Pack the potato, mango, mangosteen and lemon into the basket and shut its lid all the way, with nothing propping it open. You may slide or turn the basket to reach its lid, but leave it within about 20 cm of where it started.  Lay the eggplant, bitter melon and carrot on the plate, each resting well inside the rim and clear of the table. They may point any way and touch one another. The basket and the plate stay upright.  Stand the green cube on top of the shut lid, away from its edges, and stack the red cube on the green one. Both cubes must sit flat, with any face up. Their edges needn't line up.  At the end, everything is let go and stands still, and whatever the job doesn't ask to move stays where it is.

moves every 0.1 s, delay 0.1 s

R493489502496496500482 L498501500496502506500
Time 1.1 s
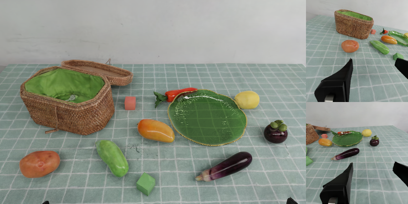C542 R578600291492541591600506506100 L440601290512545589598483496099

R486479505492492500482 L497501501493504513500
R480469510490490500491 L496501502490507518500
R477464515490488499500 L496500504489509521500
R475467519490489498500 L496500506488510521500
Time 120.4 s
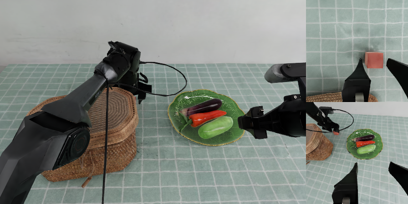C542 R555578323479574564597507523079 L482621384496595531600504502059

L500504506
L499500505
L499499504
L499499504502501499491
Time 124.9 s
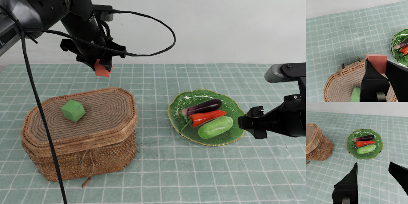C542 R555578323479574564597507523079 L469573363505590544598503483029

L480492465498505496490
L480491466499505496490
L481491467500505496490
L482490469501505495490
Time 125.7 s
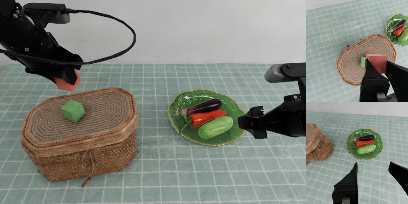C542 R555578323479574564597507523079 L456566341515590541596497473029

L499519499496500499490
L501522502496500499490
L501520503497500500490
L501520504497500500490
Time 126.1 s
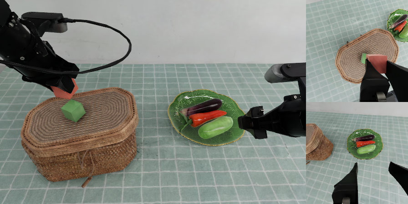C542 R555578323479574564597507523079 L454569338515591538596496471029

L501520504496500500490
L500520504496499500490
L500519504496499500490
L500519504497499500490
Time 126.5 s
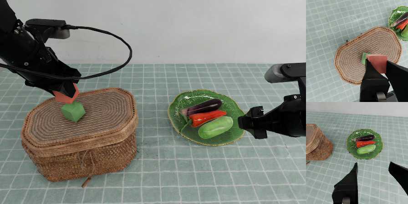C542 R555578323479574564597507523079 L454572338515592536596496471029

L501517504
L501515504
L501512504
L501511503
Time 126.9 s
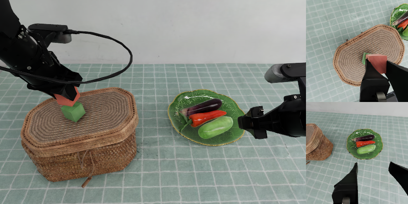C542 R555578323479574564597507523079 L454575338515593535596496471029

L501511503
L501511503
L501508502
L501505501499500499528
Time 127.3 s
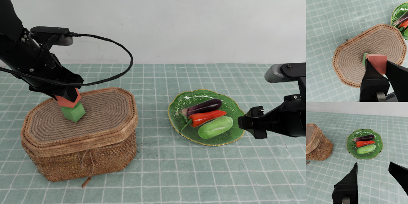C542 R555578323479574564597507523079 L454577339515593534596496471029

L500502501499500499528
L500500500499500499518
hold
hold
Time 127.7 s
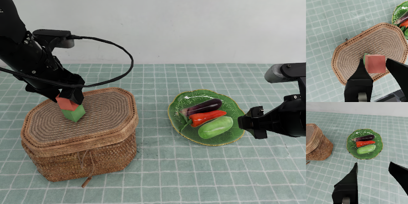C542 R555578323479574564597507523079 L454578339515593533596495472055

hold
hold
hold
hold
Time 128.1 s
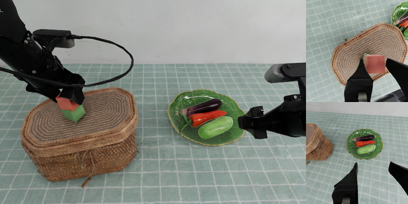C542 R555578323479574564597507523079 L455578339515593533596494472055

hold
hold
hold
hold
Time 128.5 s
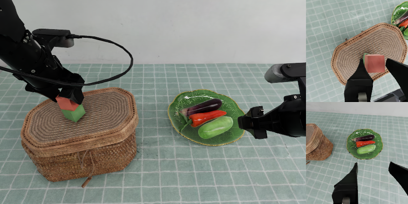C542 R555578323479574564597507523079 L455577339515593533596494472055

L500489500504500501500
L500477500507499501500
L499467497510498501500
L498460493513497501500
L496469481508498502500
L494480473503499503500
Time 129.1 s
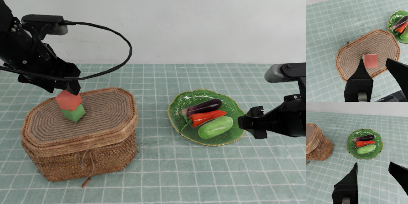C542 R555578323479574564597507523079 L454569338515590541596497473055

L495491478
L495500477
L495503477
L495504477
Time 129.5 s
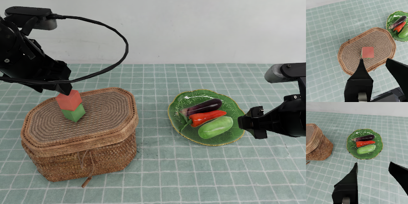C542 R555578323479574564597507523079 L453565332513589543596499473055

L496502481500500500500
L497501485
L497501487
L497502487
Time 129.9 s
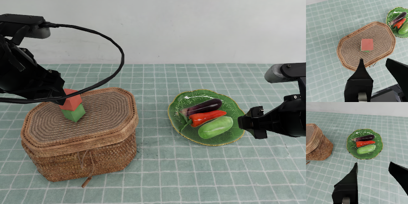C542 R555578323479574564597507523079 L452566326513590542596499473055

L497502488501500499500
L497502489
L497501489
L498500493
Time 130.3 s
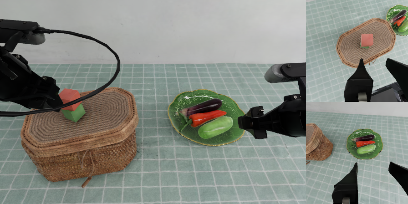C542 R555578323479574564597507523079 L451567322513590542596498473055

L499499496
L500499498
hold
hold
hold
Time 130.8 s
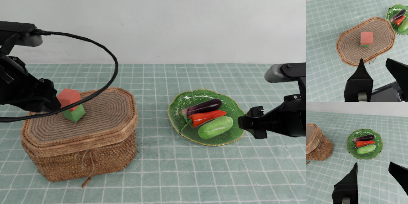C542 R555578323479574564597507523079 L451567321514590542596498473055

hold
hold
hold
hold
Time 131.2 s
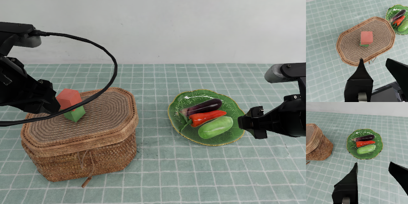C542 R555578323479574564597507523079 L450566321514589543596498473055

hold
hold
hold
hold
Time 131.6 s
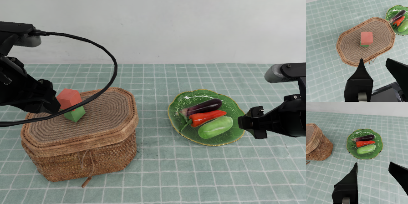C542 R555578323479574564597507523079 L450566321514589543596498473055

hold
hold
hold
hold
